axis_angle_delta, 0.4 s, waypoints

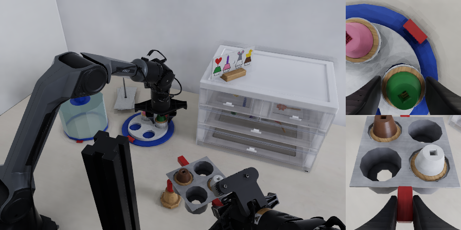R 156 -101 138, 47 59 -65, 78 -62 0, 15. L 483 181 42, 26 13 -96, 46 -89 1, 44. Camera -199 -140 657, 72 30 -62, 38 -93 0

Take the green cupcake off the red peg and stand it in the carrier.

right position: 0.0 0.0 0.0; gripper: 0.0
left position: 0.0 0.0 -0.2; rotation: 0.45 -0.69 -0.56 0.2; gripper: 4.3
